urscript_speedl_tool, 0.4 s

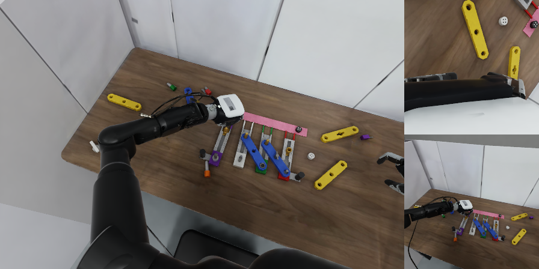R 537 671 208, -26 94 24, -26 -31 91, 46, tips -48 125 171, -44 187 168, -39 122 101, -55 121 97, -76 122 92. L 101 784 433, 0 100 1, 97 -1 25, 0, tips 25 150 167, 24 163 169, 27 120 107, 46 120 106, 67 124 106. Camera 807, 0 90 44, 100 0 0

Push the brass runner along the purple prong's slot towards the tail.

speedl(in_tool([0.000, 0.000, 0.000, 0.00, 0.00, 0.00]), a=5) # right
rq_move(135) # right
set_thumb([0.000, 0.000, 0.000]) # right
set_index([0.000, 0.000, 0.000]) # right
set_middle([0.000, 0.000, 0.000]) # right
set_ring([0.000, 0.000, 0.000]) # right
set_little([0.000, 0.000, 0.000]) # right
speedl(in_tool([-0.011, -0.003, -0.003, -0.02, -0.02, 0.66]), a=5) # left
rq_move(255) # left
set_thumb([0.000, 0.000, 0.000]) # left
set_index([0.000, 0.000, 0.000]) # left
set_middle([0.000, 0.000, 0.000]) # left
set_ring([0.000, 0.000, 0.000]) # left
set_little([0.000, 0.000, 0.000]) # left
